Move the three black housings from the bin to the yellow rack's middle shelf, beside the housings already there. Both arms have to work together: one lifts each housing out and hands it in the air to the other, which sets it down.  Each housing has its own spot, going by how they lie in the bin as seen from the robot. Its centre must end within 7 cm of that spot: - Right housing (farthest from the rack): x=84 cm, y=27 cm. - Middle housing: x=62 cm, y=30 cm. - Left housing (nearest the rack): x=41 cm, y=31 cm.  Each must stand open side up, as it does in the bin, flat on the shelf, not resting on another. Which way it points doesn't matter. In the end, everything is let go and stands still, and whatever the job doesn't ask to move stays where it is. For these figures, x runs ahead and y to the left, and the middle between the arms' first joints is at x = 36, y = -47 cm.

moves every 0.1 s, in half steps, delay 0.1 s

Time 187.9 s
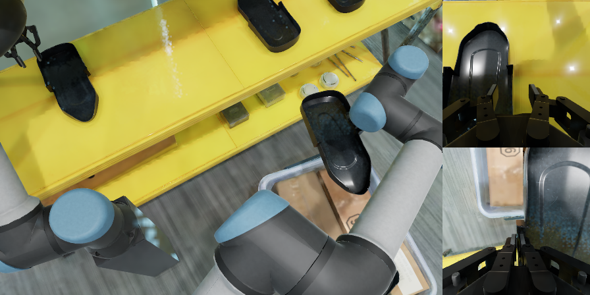C568 R600718362500600500405500470004 L351720419532576444413500451043

hold
hold
L511500506
L544500524501500501500
L595500553504502504500
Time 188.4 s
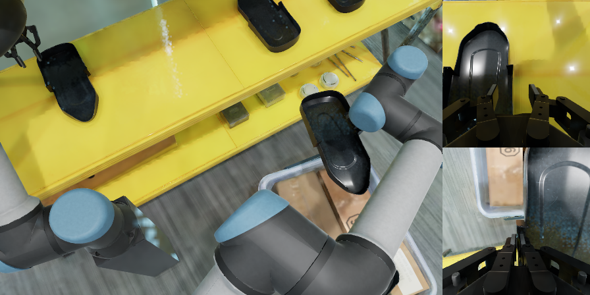C568 R600718362500600500405500470004 L351720419532576444413500451043

L660498581504504507500
L732496605508506509500
L701494588507506507500
L756492592507506507500
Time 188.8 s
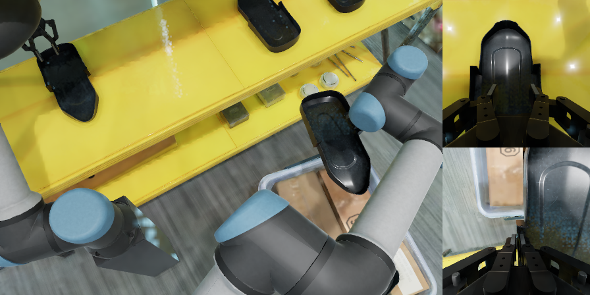C568 R600718362500600500405500470004 L367721427529578445412499452043

L696492567506504506500
L763490568508506506500
L706490548507506504500
L784486544508508503500
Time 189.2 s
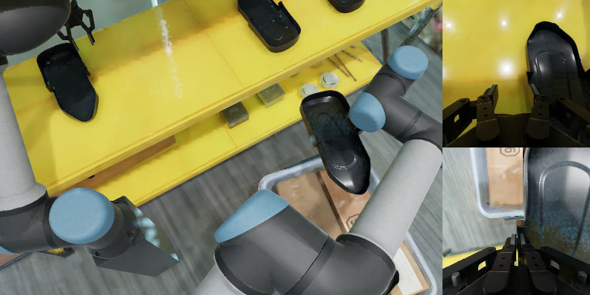C568 R600718362500600500405500470004 L394721436526580446411498454043

L725488530506506503500
L805484518507508501500
L740484509506506500500
L818480485506508500500
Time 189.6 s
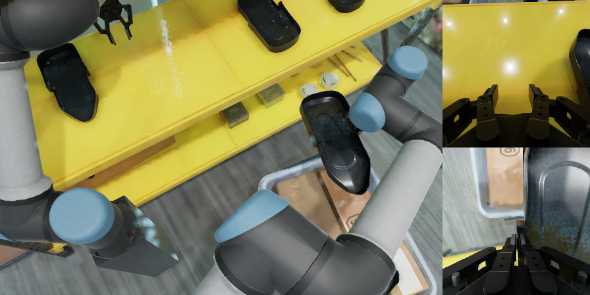C568 R600718362500600500405500470004 L424720441523582447410498457043

L749482481504506499500
L823476447504508499500
L750480451501508499500
L816474411501510496500
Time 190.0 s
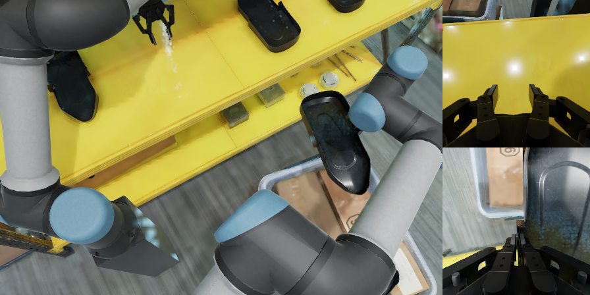C568 R600718362500600500405500470004 L458719439522583448409498459043

L743478424500508497500
L800472379499510496500
L731476400500508497500
L777470351499510496500
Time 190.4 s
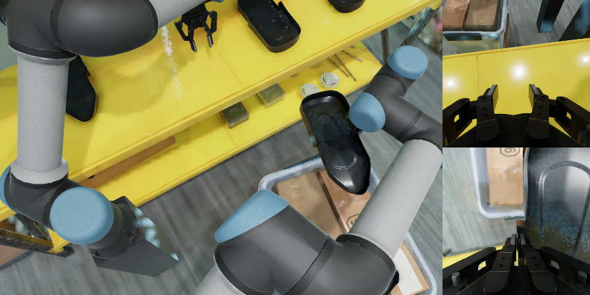C568 R600718362500600500405500470004 L491717429521582447407499463043

L711474380499508496500
L748468332496510496500
L686474366496508496500
L711468324493512496500
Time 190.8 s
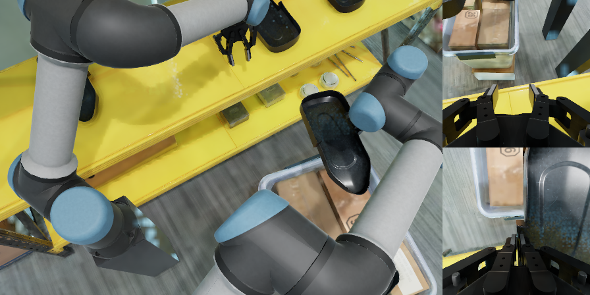C568 R600718362500600500405500470004 L520714413520581445406500466043

L657474360494508497500
L676468325492510497500
L676466302492512497500
L640470338493510499500
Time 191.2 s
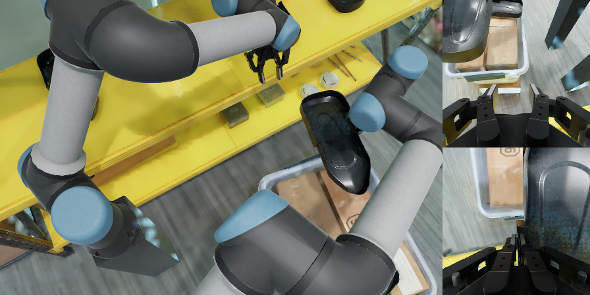C568 R600718362500600500405500470004 L542711394518580442405500470043

L630470331493510499500
L608472347493508499500
L584476374494508497500
L558482411496506499500
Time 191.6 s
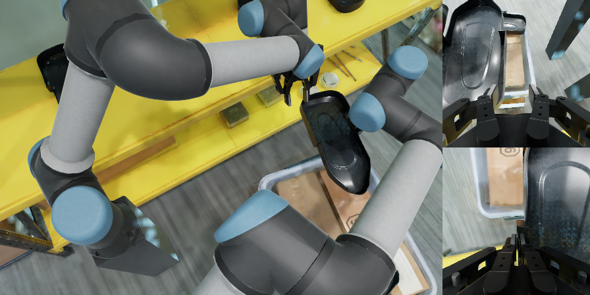C568 R600718362500600500405500470004 L558709374516578439403499474043

L535486445
L518490470
L510492484
L506492492
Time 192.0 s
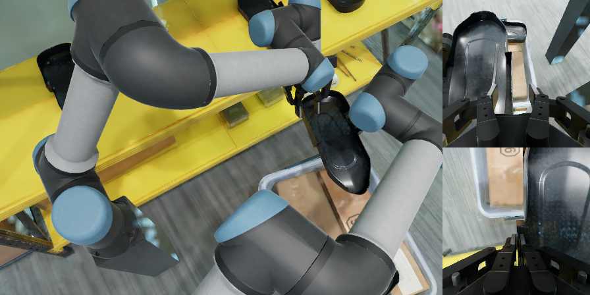C568 R600718362500600500405500470004 L563707366515577437403499476043

L503492497
L501494499
hold
hold
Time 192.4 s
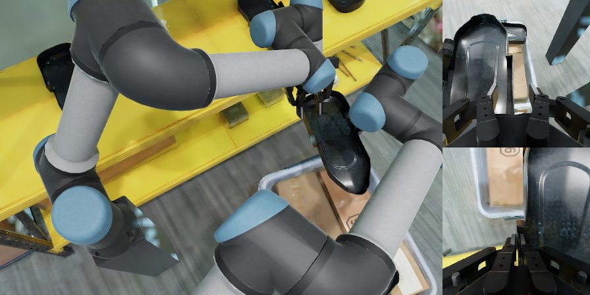C568 R600718362500600500405500470004 L564707365515577437403500476043

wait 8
L506526483
L516570448501498499500
L520590426
L519580434
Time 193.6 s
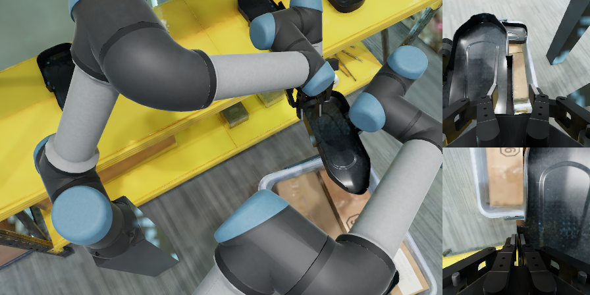C568 R600718362500600500405500470004 L564709363515577438403500476043

L513558448
L507534467
L504518482
L503510489
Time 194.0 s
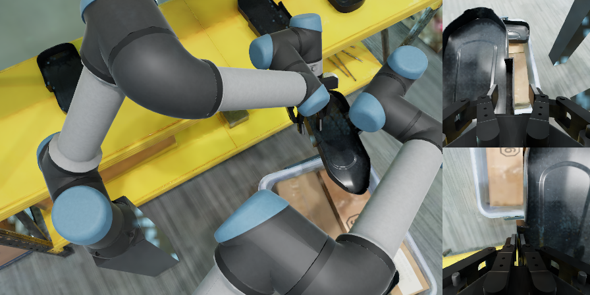C568 R600718362500600500405500470004 L566717357516577438403501475043

L503508494
L503506494
L503504497
hold
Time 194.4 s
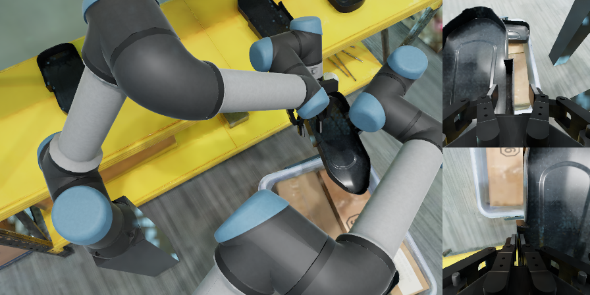C568 R600718362500600500405500470004 L566718356516577438403501475043

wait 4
L500496503
hold
hold
L499498501499498499460
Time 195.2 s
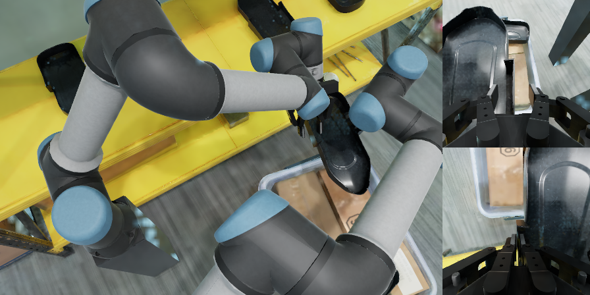C568 R600718362500600500405500470004 L566718356516577438403500475043

L499498501499498499460
L499498501499498499460
hold
L500500500500500500470
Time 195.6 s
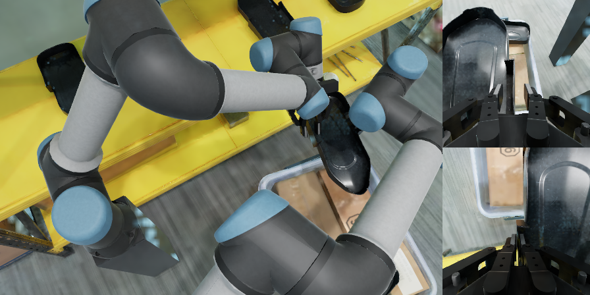C568 R600718362500600500405500470004 L566718356517576438403501475023

L500500500500500500485
L500500500500500500495
L500500500500500500495
L500500500500500500495
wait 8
R500500500500500500538
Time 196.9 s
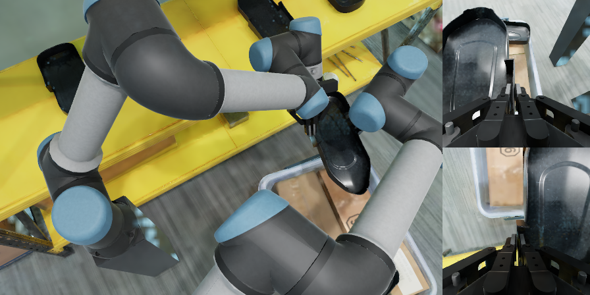C568 R600718362500600500405500470004 L566718356517576438403501475005

R501500499500500500538
R501500499500500500538
R500500500500500500538
R500500500500500500533
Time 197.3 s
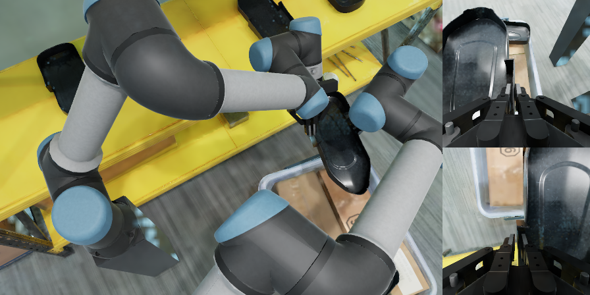C568 R600718362500600500405500470017 L566718356517576438403501475005

R500500500500500500517
hold
hold
hold
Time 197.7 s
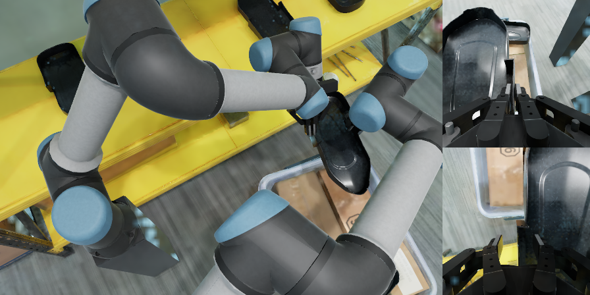C568 R600718362500600500405500470042 L566718356517576438403501475005

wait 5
R500488500
R500476500
R500464500
R500456500
R500460500
R501458501
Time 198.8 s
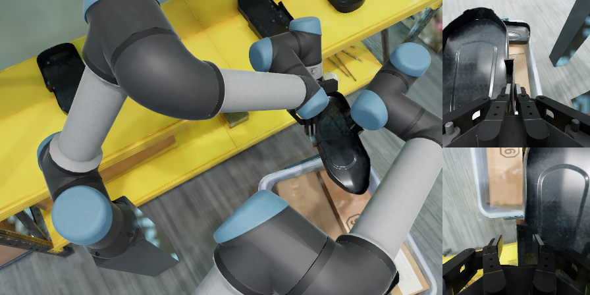C568 R600715362500600500405500470042 L566718356517576438403501475005

R501456501
R501452501
R501448501
R501446501
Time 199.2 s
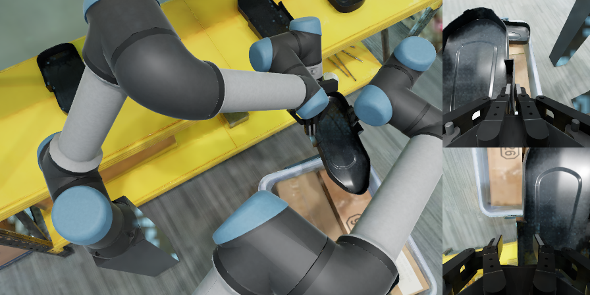C568 R600710362500600500405500470042 L566718356517576438403501475005

R500446500
R500456500
R500468500
R501480501
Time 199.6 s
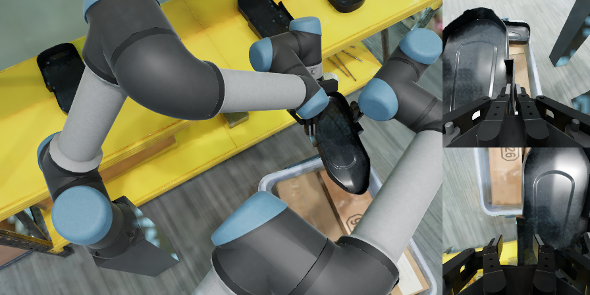C568 R600705362500600500405500470042 L566718356517576438403501475005

R501488501
R501492501
R501494501
hold
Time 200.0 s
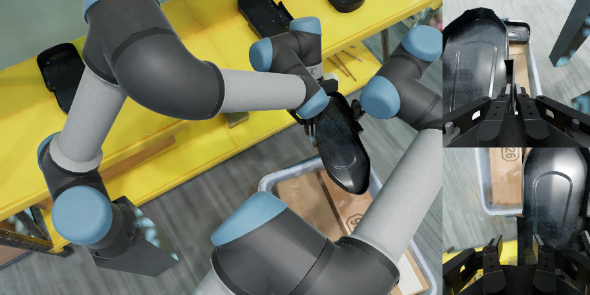C568 R600703362500600500405500470042 L566718356517576438403501475005

hold
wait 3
L493500513
L476504549503498500495
L445508603506494500495
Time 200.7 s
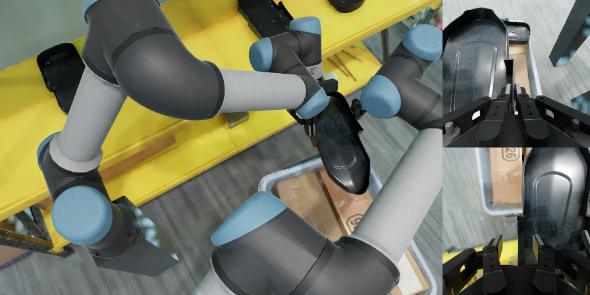C568 R600702362500600500405500470042 L566718356517576438403501475005

L402512668507490501495
L350518732510486501495
L368516696508488503495
L320520727508486503495
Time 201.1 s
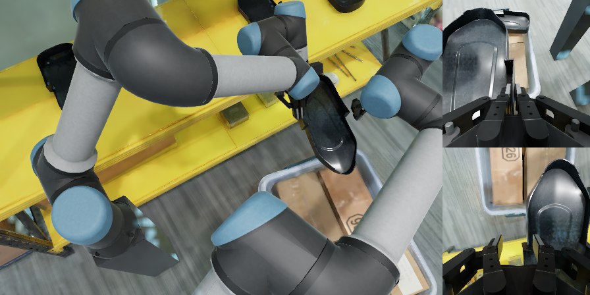C568 R600702362500600500405500470042 L556718374519578440404501471005

L358516667506490503495
L300518702504488504495
L340514654504492504495
L269514688504490504495
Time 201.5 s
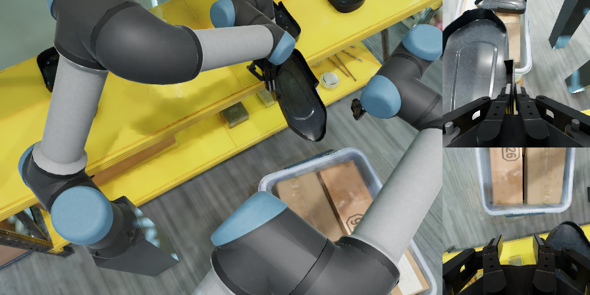C568 R600702363500600500405500470042 L537720397521580444406501467005

L314512642503492503495
L241512668501490504495
L293510624500492503495
L218508639497490503495
